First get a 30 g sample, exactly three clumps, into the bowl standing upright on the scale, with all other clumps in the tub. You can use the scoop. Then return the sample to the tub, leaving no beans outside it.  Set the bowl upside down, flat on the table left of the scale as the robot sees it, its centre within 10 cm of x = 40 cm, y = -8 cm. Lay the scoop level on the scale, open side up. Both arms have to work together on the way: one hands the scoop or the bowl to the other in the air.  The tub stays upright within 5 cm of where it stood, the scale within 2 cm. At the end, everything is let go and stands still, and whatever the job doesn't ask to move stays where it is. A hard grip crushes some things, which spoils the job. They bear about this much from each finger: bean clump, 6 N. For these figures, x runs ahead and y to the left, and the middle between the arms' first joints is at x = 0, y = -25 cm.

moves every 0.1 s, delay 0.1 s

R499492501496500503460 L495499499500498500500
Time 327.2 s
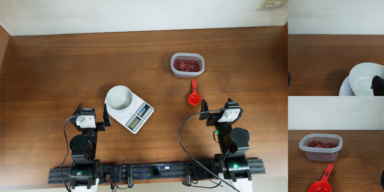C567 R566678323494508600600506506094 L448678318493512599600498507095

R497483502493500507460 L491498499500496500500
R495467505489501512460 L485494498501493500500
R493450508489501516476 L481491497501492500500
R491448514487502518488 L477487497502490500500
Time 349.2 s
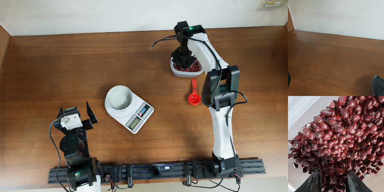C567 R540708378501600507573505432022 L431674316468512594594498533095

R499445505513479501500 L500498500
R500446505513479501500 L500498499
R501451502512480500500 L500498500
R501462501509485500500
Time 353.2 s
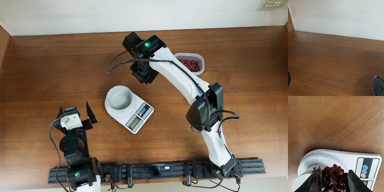C567 R493687350492599515577515439021 L431673316468512594595498533095

R467503481502509504500
R474503482501507502500
R475505482500508503500
R473506482500509504500
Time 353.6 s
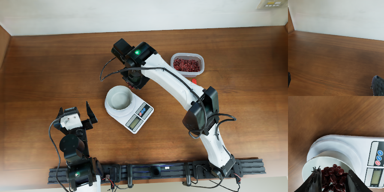C567 R484686345488598517573521435021 L431673316468512594595498533095

R466508478499509505500
R476509480498507502500
R476513481497507503500
R472517482497507504500
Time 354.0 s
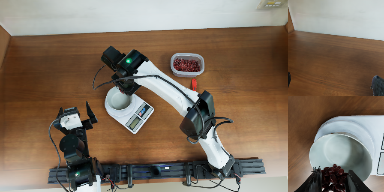C567 R474686339483597519569525432021 L431673316468512594595498533095

R470520480496507504500
R477533480494505499500
R485545485492505495500
R493546492493504494500
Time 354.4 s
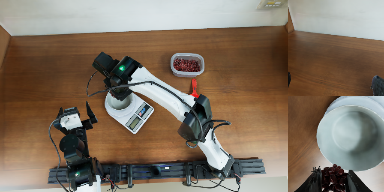C567 R466685334477595519564530429021 L431673316468512594595498533095

R496549495493503493500
R498545495494502493500
R500546494494502492500
R500547494494501492500
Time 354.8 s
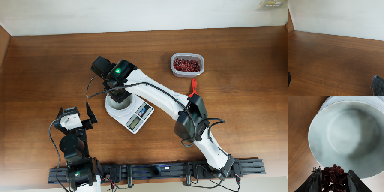C567 R465691334480596517563526427021 L431673316468512594595498533095

R501542494494501492500
R501540493494501492500
R501539493495501493500
R500536494495501494500
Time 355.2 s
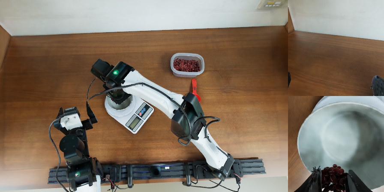C567 R465697334483597515563522426021 L431673316468512594595498533095

R501534494495501494500
R501536493495501493500
R501535494496501494500
R500531494496501494500
